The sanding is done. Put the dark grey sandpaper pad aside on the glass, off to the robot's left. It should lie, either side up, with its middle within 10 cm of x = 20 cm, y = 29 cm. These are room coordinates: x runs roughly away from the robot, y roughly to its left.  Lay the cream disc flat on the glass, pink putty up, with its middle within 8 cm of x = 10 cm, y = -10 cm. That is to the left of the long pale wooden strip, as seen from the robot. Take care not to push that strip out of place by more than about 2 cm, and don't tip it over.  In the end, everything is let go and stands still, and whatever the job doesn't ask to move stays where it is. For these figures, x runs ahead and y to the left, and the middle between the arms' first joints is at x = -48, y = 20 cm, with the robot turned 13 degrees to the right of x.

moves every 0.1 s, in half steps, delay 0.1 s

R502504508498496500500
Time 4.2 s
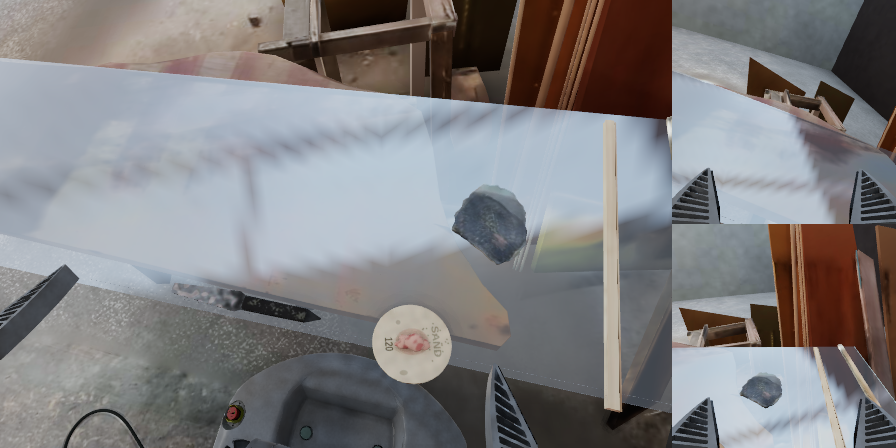C561 R536593265521536591597500477119e479552112 L409596294519537591595469493119e388551132

R504510517496494499500
R506518542494486499500
R509526562491478498500
R513538587487470497500
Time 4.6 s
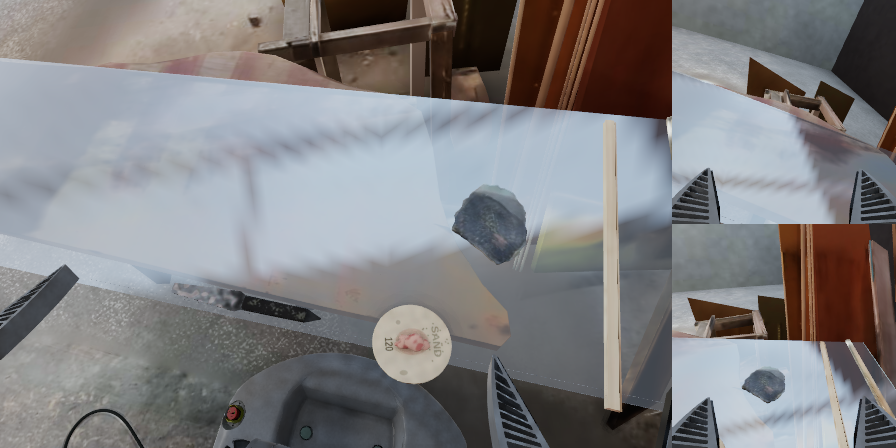C561 R537597269515540590599498484119e486562118 L409596294519537591595469493119e388551132

R515544603483464498500
R518544615483462496500
R521546618482462494500
R520550615480462495500
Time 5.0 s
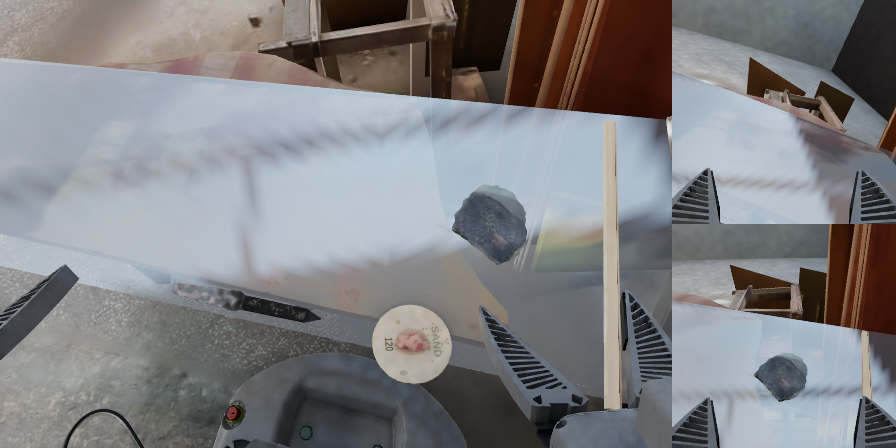C561 R540611291490554584599497513119e519585146 L409596294519537591595469493119e388551132

R513554612480460495500
R515550603482464494500
R514542598486466495500
R507530579491474496500
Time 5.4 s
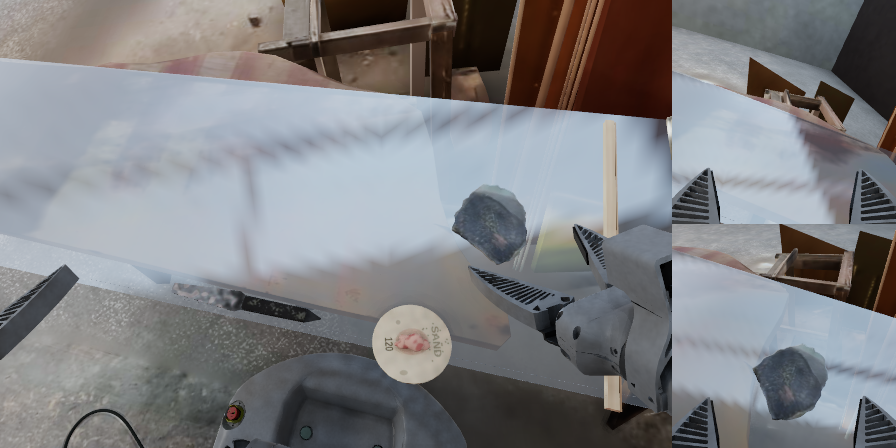C561 R538624308472565571593500537119e542584170 L409596294519537591595469493119e388551132

R509520564493480496500
R503512545495486497500
R510502533499494496500
R504498516
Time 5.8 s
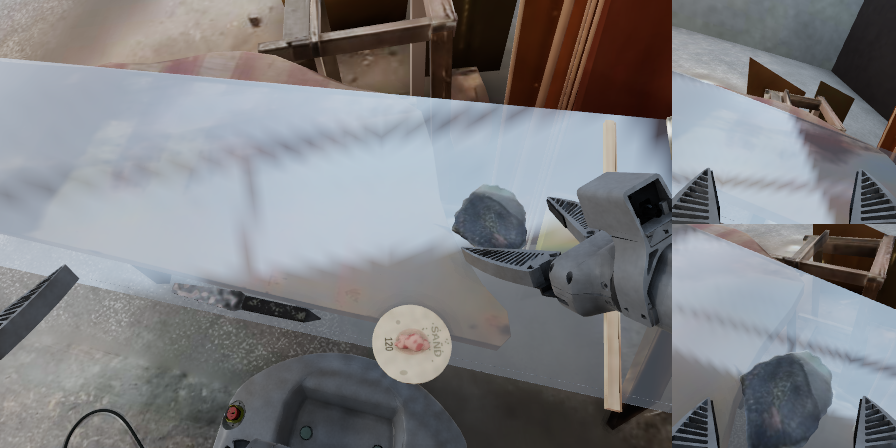C561 R538630318464570562587501549119e550580185 L409596294519537591595469493119e388551132

R501496506
hold
hold
R497500505500498500483
R494502508500498500483
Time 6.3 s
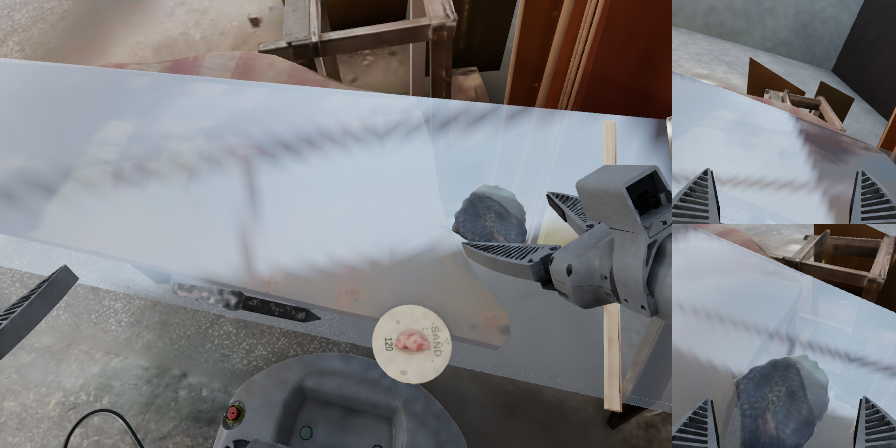C561 R538630319464570562587501550108e551579187 L409596294519537591595469493119e388551132

R494504510500498500494
R496502507
R496502507
R494504508
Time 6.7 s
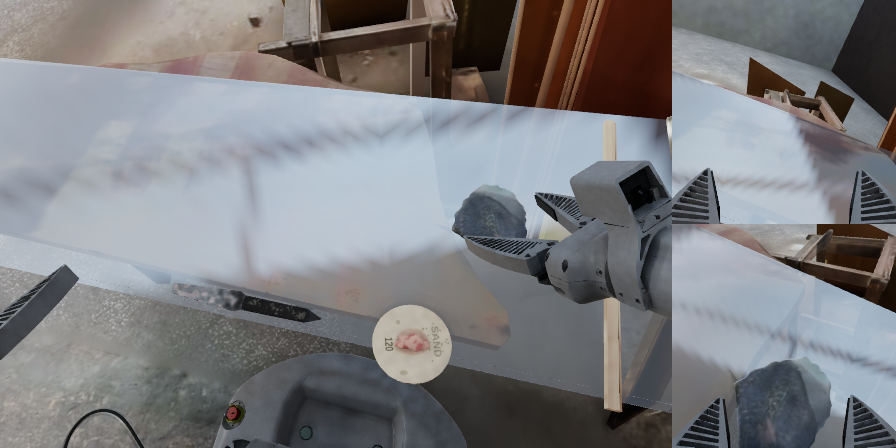C561 R537630320463570561586501551101e550579188 L409596294519537591595469493119e388551132

R492504510
R496502507
R498502509
R498504511
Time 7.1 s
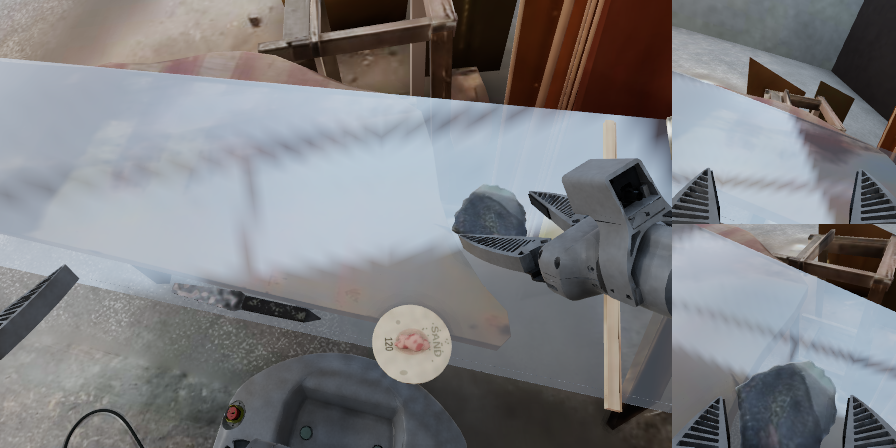C561 R536631321463570561586501551101e550579189 L409596294519537591595469493119e388551132

R497504511
R498502509
R498502509
R497504511
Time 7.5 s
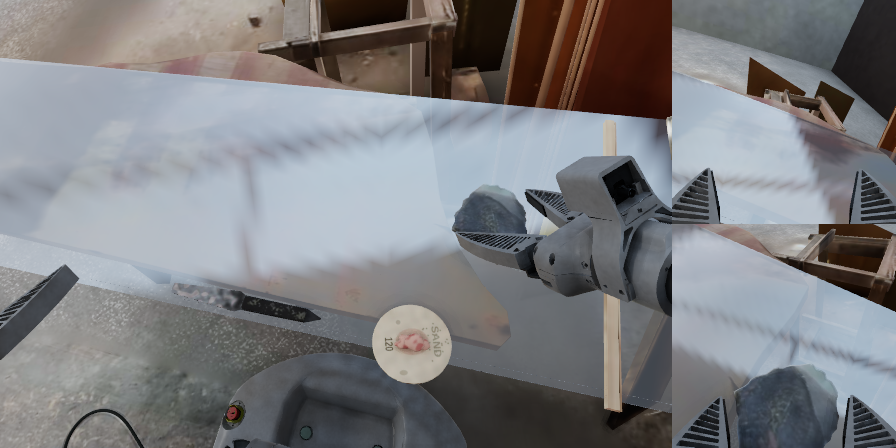C561 R535632322463570561586501551101e549580190 L409596294519537591595469493119e388551132

R497506511
R498504509
R501502506
R501504504
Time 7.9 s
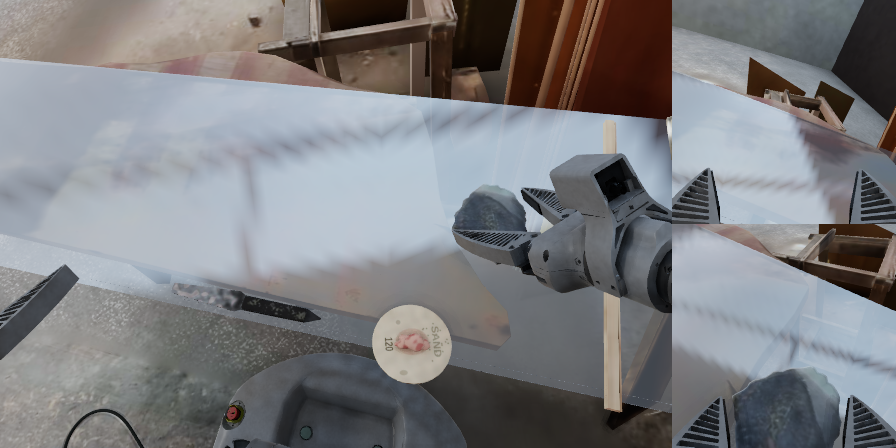C561 R534633324463570561586501551101e549580191 L409596294519537591595469493119e388551132

R500506502
R500506502
R502508501
R502508500
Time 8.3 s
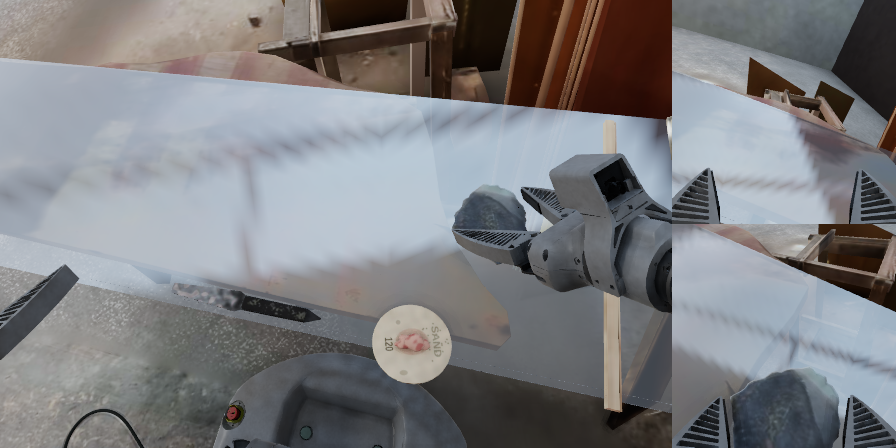C561 R535633324463570561586501551101e548580191 L409596294519537591595469493119e388551132

R500508500
R500510500
R500512500
R500500500
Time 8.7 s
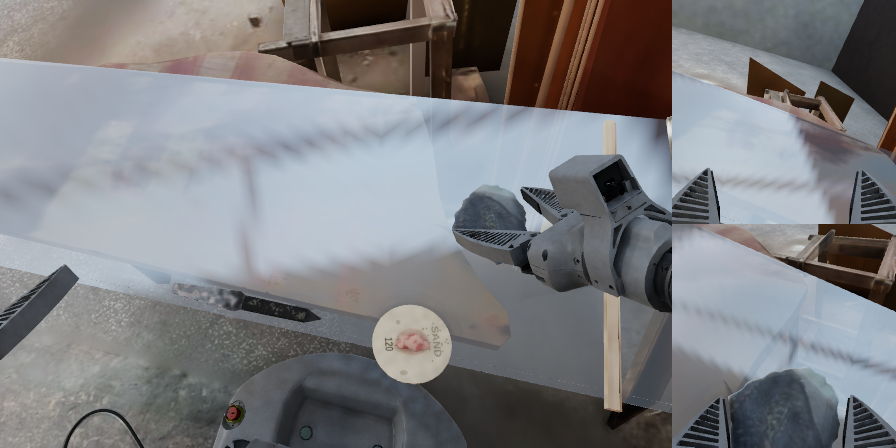C561 R535633325463569562586501551101e548580192 L409596294519537591595469493119e388551132

R500500500
hold
hold
hold
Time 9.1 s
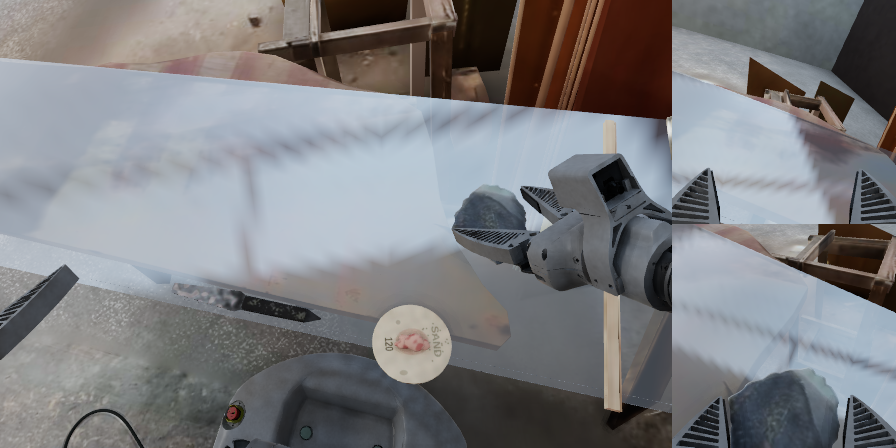C561 R535633325463569562586501551101e548580192 L409596294519537591595469493119e388551132

hold
hold
hold
R500502500500500500467
R500502500500500500467
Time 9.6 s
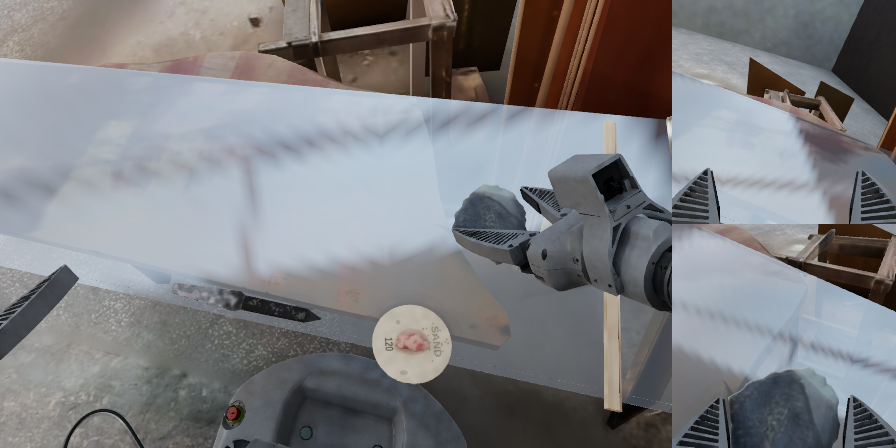C561 R535633325463569562586500551084e548580192 L409596294519537591595469493119e388551132

R498502499500500502485
R497504497500500500492
R497502497500500500492
R499504496500500502492
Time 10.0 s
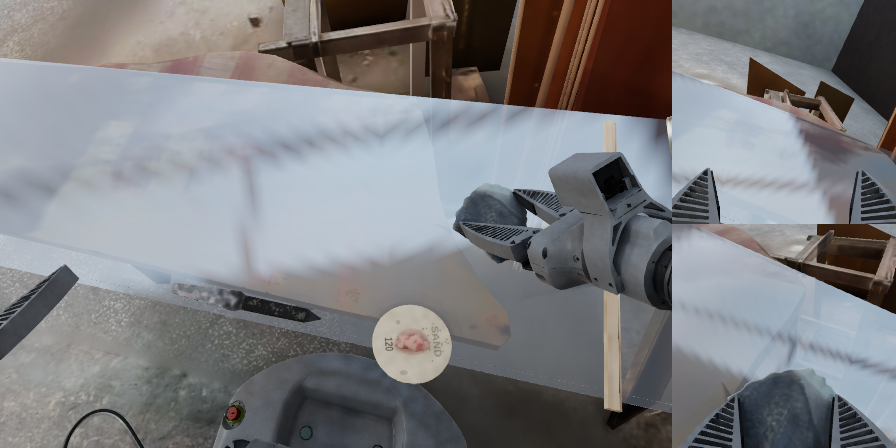C561 R535633325463569562586500551077e548580192 L409596294519537591595469493119e388551132

R500504498
R500504498
R500502498
R500502498
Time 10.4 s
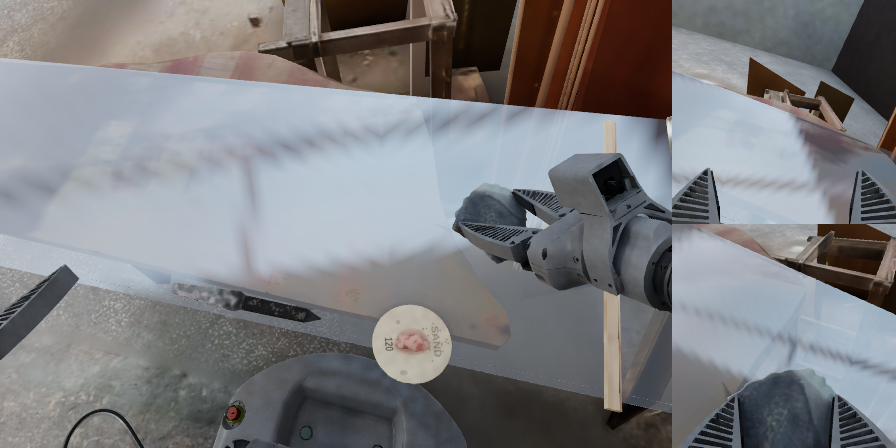C561 R535633325463569562586500551077e548580192 L409596294519537591595469493119e388551132

R500502498
R500502498
R500502498
R500502498
R500492498
R498480499
R484462502
R469444510
R443454518
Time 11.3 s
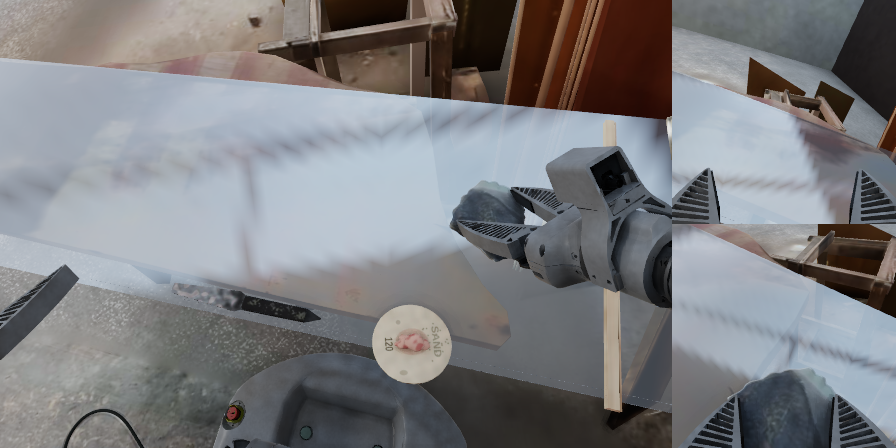C561 R533629325463570562586500551077e548580193 L409596294519537591595469493119e388551132

R421470523
R395486526
R387490534
R377490536
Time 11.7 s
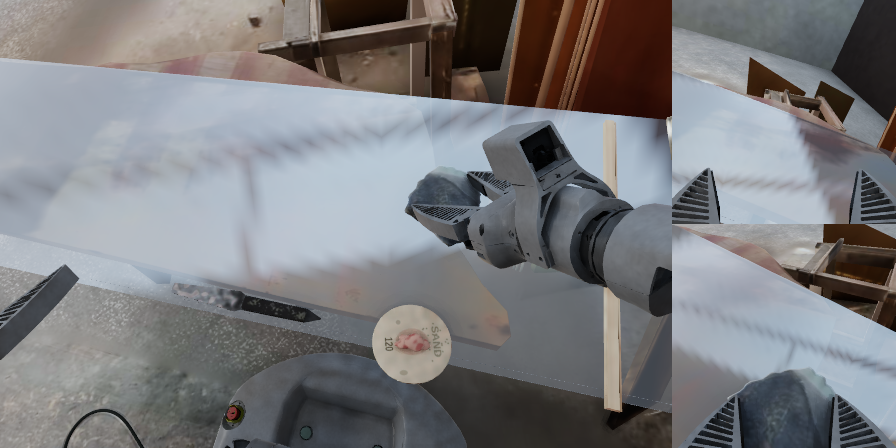C561 R513626330463570561586501551077e540582199 L409596294519537591595469493119e388551132

R377488536
R375488537500500500490
R375488537
R377486536
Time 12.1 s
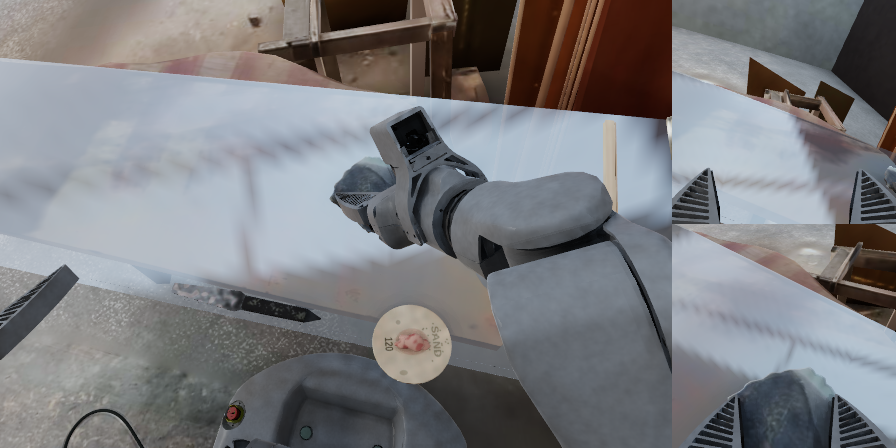C561 R491626335464570561586500551076e528585207 L409596294519537591595469493119e388551132

R377490536
R375492535
R375492535
R374492533
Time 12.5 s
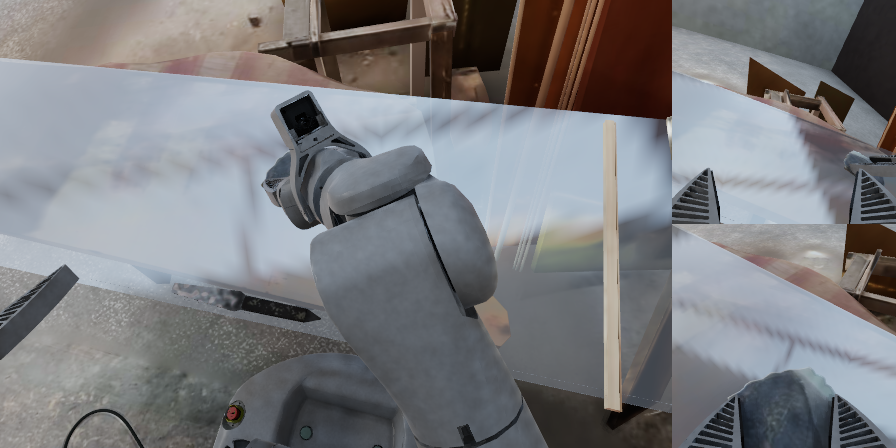C561 R464625343464570561586500551076e509583216 L409596294519537591595469493119e388551132

R374492533
R384500530
R394506530
R417516524
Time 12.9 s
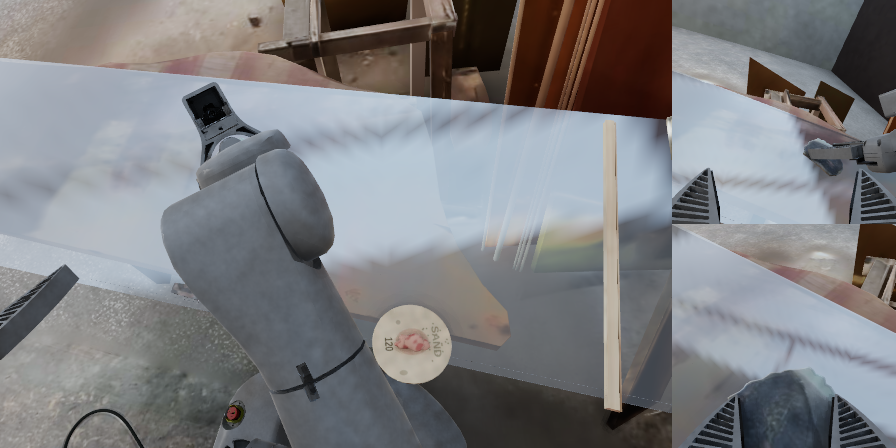C561 R444627348464571561586500550076e495579220 L409596294519537591595469493119e388551132

R434520518
R460520512e489490507
R477514508e504496507
R496508507
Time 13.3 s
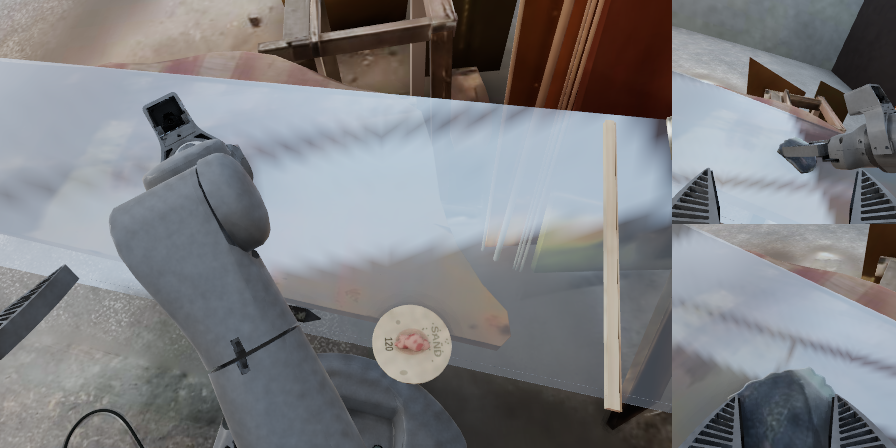C561 R433631350464570561586500551076e488576222 L409596294519537591595469493119e388551132

R497506505
R494502501
R494498501
R494496501
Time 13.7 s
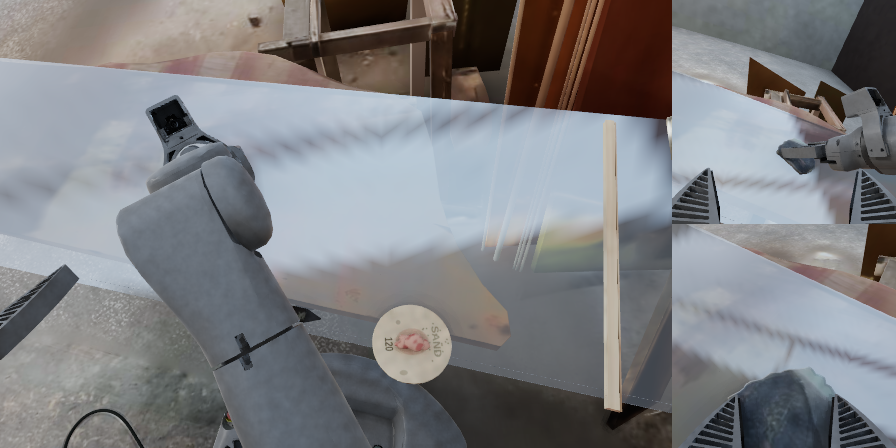C561 R433632351464570562586500550076e488576222 L409596294519537591595469493119e388551132

R494498501
R494498499
R494496499
R494496499
R494498499
R496498499
R496498499
R494498499
R494500499
R494500499
R494498499
R494498499
R494498499
R494498499
R494498499
R494498499
R496498501
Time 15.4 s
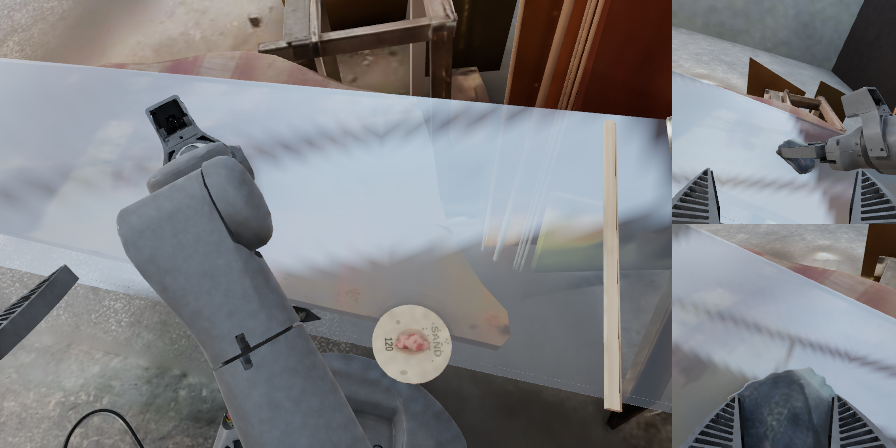C561 R433632351464570561586500551076e488576222 L409596294519537591595469493119e388551132

hold
hold
hold
R500500500500500500540
R500498500500500500540
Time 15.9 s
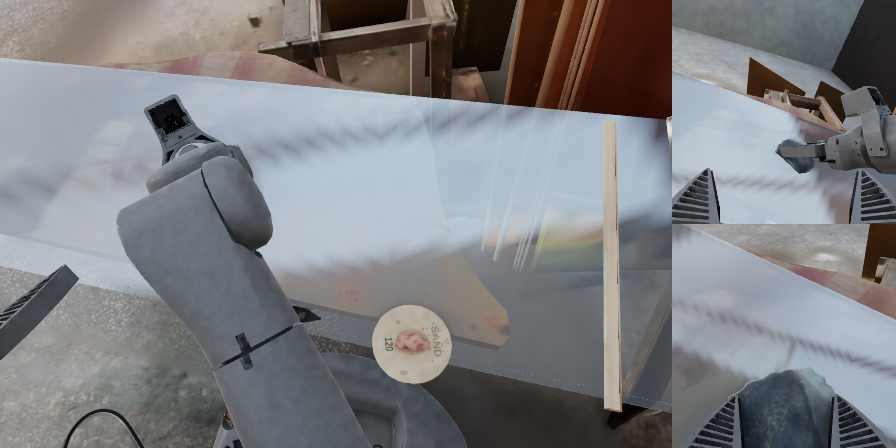C561 R433632351464570562586500551083e488576222 L409596294519537591595469493119e388551132

R500488500500500500531
R501478498500500500510
R515462486500502500500
R527450475500506500500
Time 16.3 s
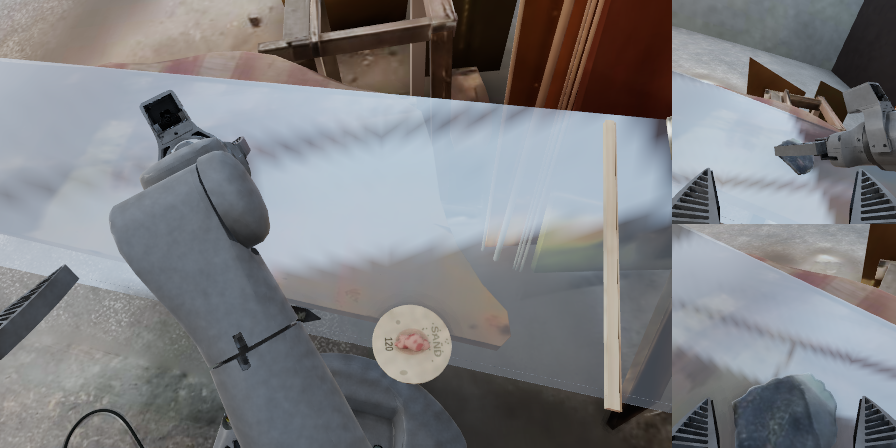C561 R433627350463569562586500551119e489577221 L409596294519537591595469493119e388551132

R550468453500512500500
R564488433500516500500e518544438
R588506413500522500500e526556411
R599512400500524500500
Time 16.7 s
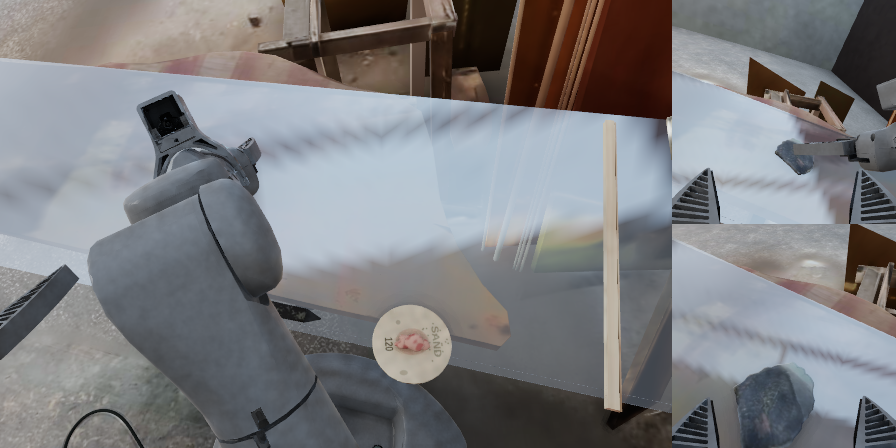C561 R444620339470567567591500541119e493583211 L409596294519537591595469493119e388551132

R603516390500524500500
R623512390501528498500e570544392
R622516386501528496500
R607516390501524498500
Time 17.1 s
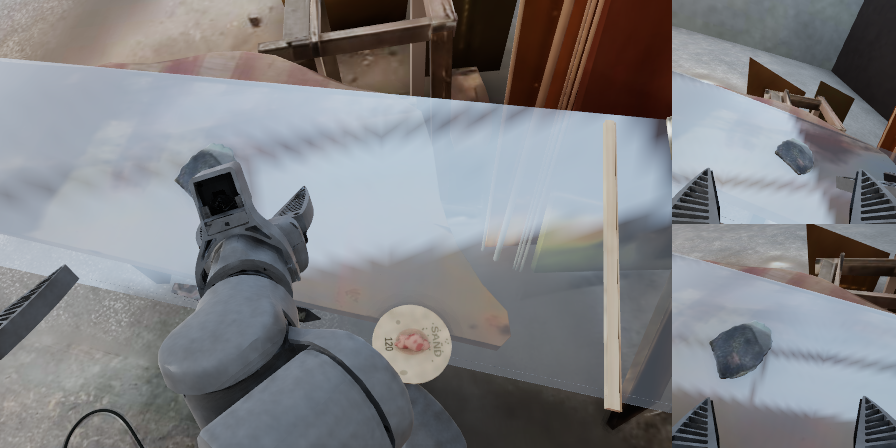C561 R462620322480566572596500527119e502591194 L409596294519537591595469493119e388551132

R594514388500522502500
R594512388500524502500
R594512388500524502500
R597512390500524500500e548474359
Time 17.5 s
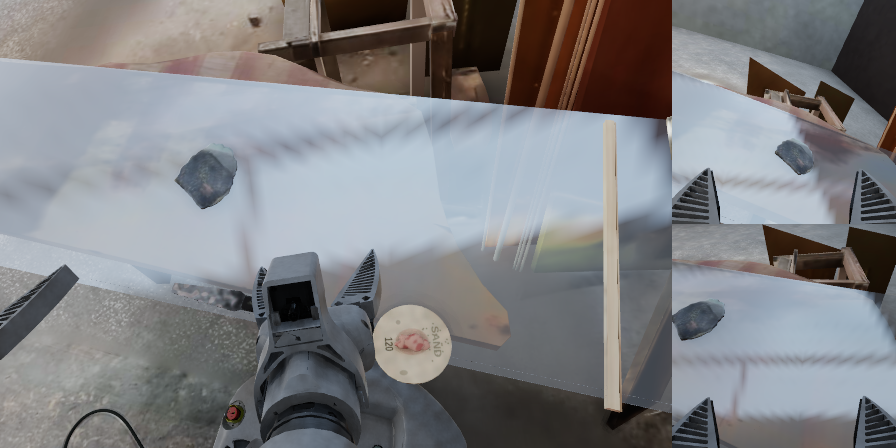C561 R484621298493564576600501508119e508592165 L409596294519537591595469493119e388551132

R589516402500522498500e552462368
R577522411500518500500
R561524430500514500500
R545526442500510498500
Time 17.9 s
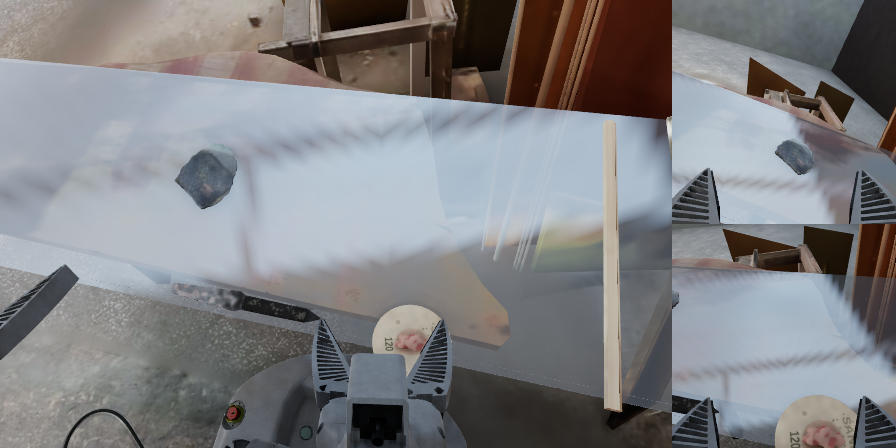C561 R498623284503563577600501495119e515586144 L409596294519537591595469493119e388551132

R530522462500506498500
R517518477
R510510491
R510506498
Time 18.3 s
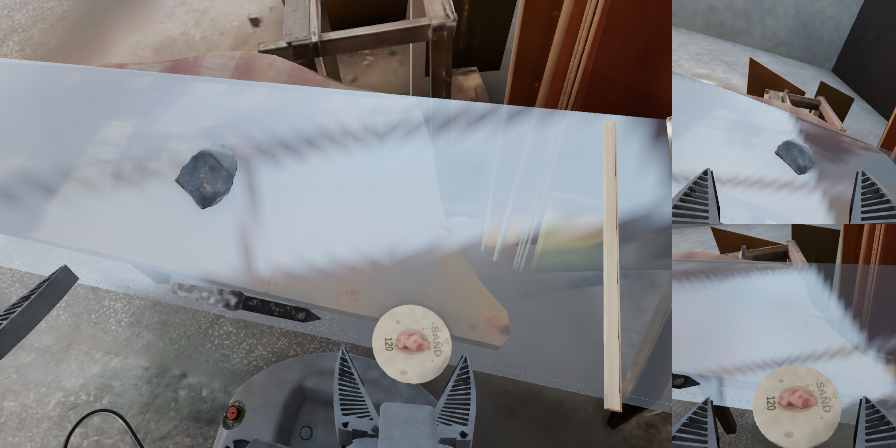C561 R503627277506563577600501492119e519580133 L409596294519537591595469493119e388551132

R506502501
R506502501
R506500501
R506500501
R506500501
R506500501
R506500501
R506500501
R506500499
hold
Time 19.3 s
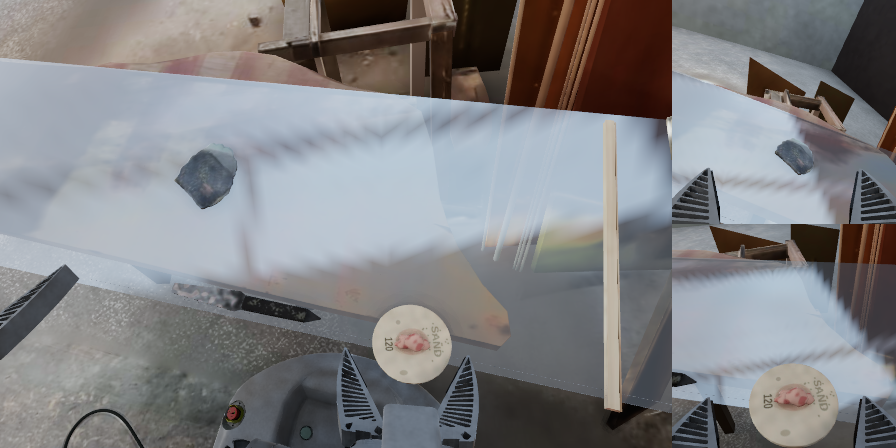C561 R504627277506563577600501492119e519580133 L409596294519537591595469493119e388551132

hold
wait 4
R503502503500502500490
R505506505500502500490
R508506506500502500495
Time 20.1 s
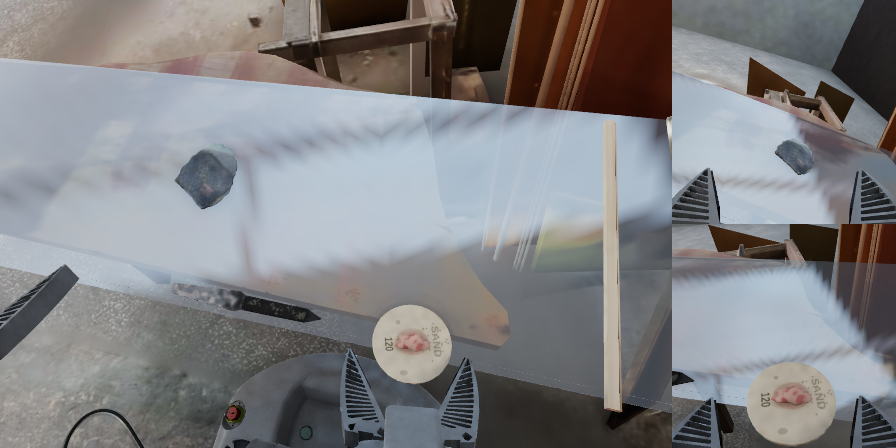C561 R504628277506564577600500491111e519580133 L409596294519537591595469493119e388551132

R504502507
R502502510
R502506510
R502506510
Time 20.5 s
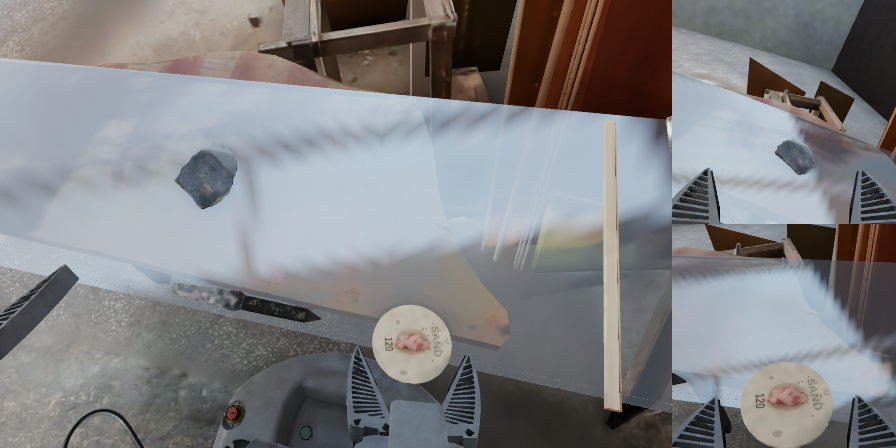C561 R505629278507564577600500491108e519580134 L409596294519537591595469493119e388551132

R500504510
R500504510
R500504510
R498506511
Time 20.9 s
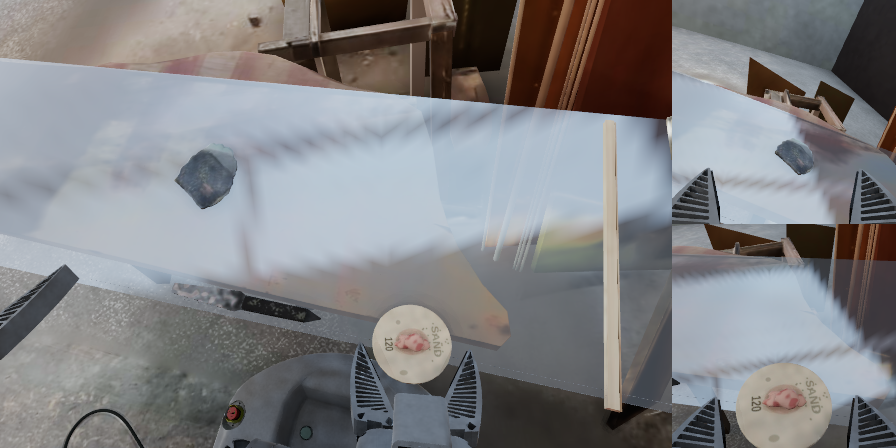C561 R506630279507564577600500491108e519581135 L409596294519537591595469493119e388551132

R498504509
R496504509
R494506510
R494506510
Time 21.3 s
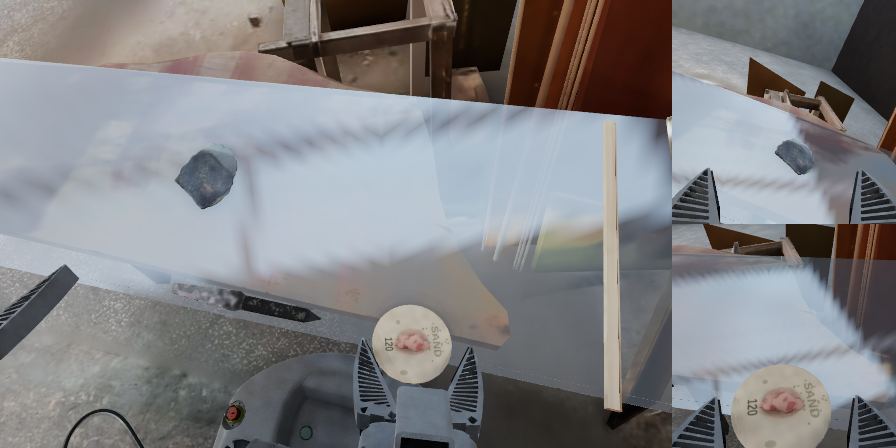C561 R507631281508564577600500490108e519582136 L409596294519537591595469493119e388551132

R494504508
R495504505
R495504503
R495504503
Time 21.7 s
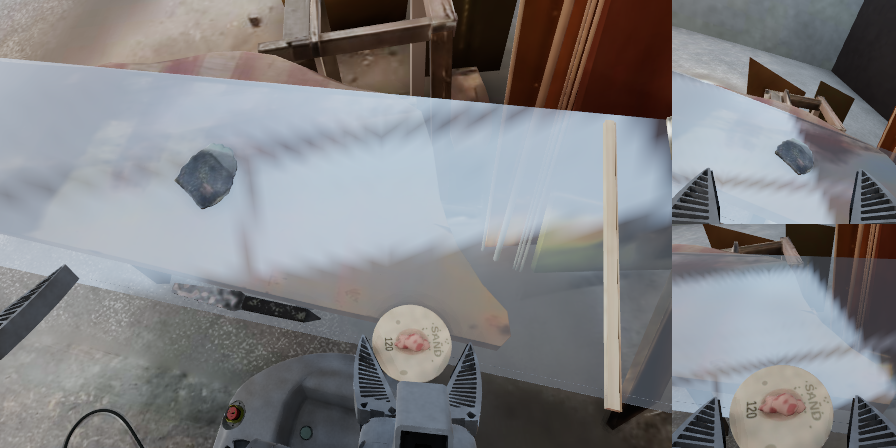C561 R507632282508563577600500490108e519582137 L409596294519537591595469493119e388551132

R492504502
R494506501
R494506501
R494506499
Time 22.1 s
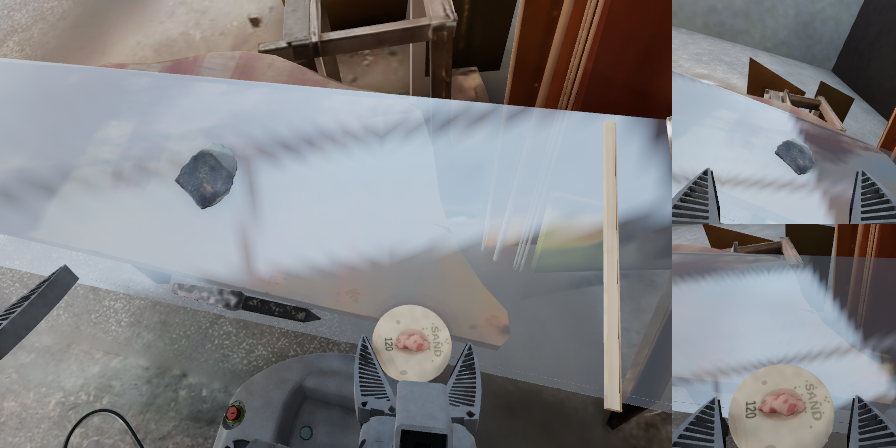C561 R507633282508563577600500490108e519582137 L409596294519537591595469493119e388551132

R494506499
R494506499
R494508499
R493510498
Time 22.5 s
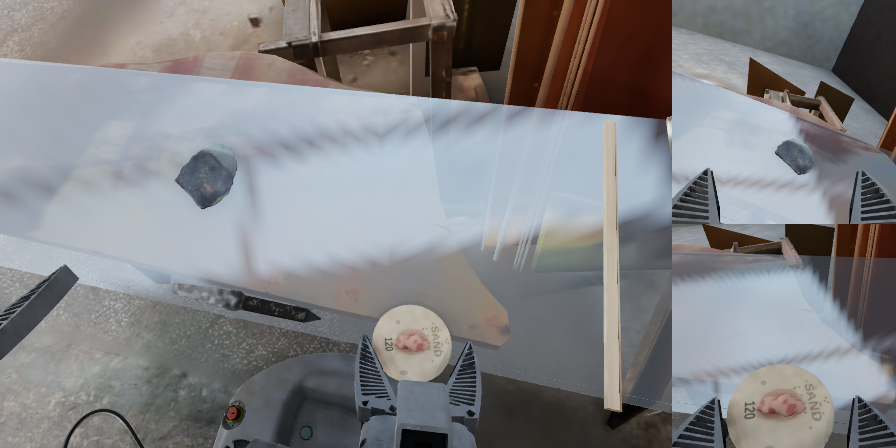C561 R507633282508563577599500490108e520582137 L409596294519537591595469493119e388551132

R500500500
R500500500500500500500
hold
R496502499
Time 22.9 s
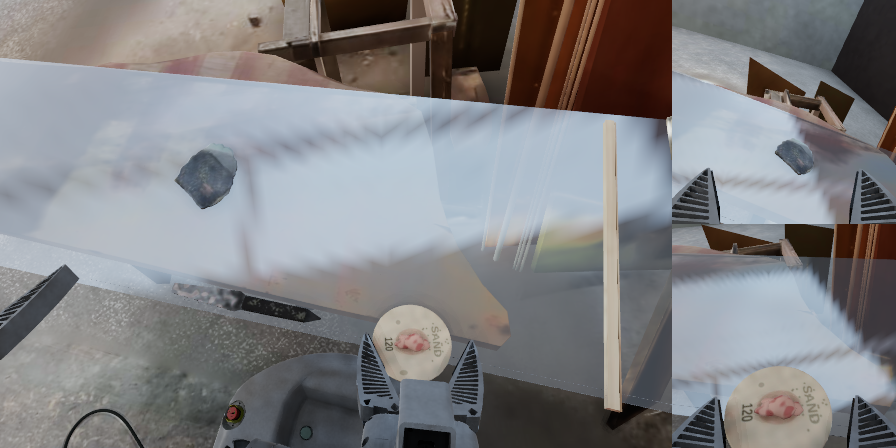C561 R507633283508563578599500490108e520582137 L409596294519537591595469493119e388551132

R495504497
R495504497
R496502499
R496502499
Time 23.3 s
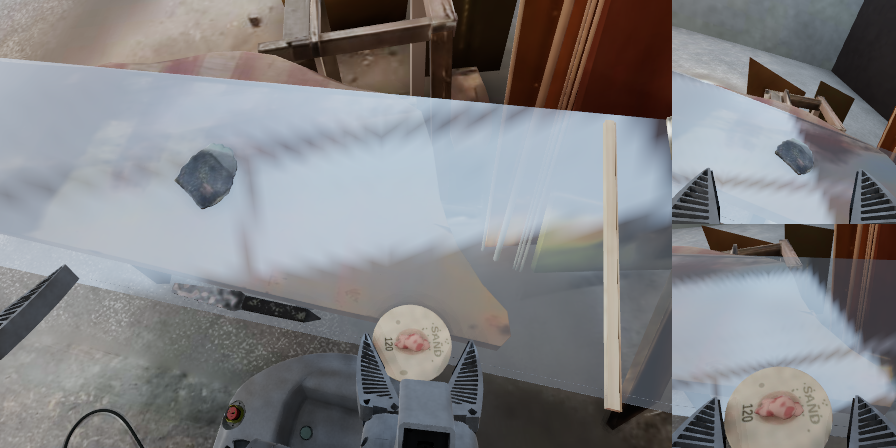C561 R507633283508562578599500490108e520582136 L409596294519537591595469493119e388551132

R498502499
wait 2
R495502497
R490502494
R490500492
R490500492
R490502492
R493502496
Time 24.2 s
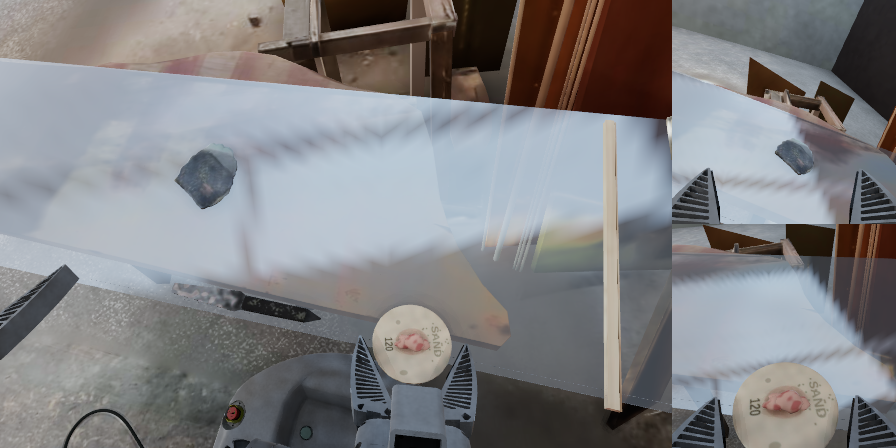C561 R505633281508562578599500490108e519581136 L409596294519537591595469493119e388551132

R495502497
R496502499
R496502499
R498500499
R498502499
R498502499
R496500499
R496502499
R498502499
hold
R498502499
R498502499
R496500499
R498500499
R498502499
hold
R498502499
R498502499
R496500499
R498500499
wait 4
R498502499500500500464
R498502499500500500464
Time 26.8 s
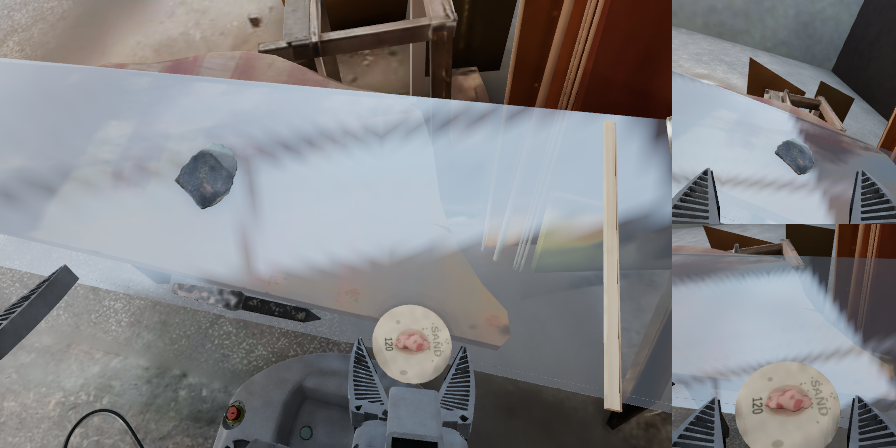C561 R506633281509562578599500489090e519581135 L409596294519537591595469493119e388551132

R494502499498498500483
R493504498499498502488
R494504499500500502488
R494502499500500502488
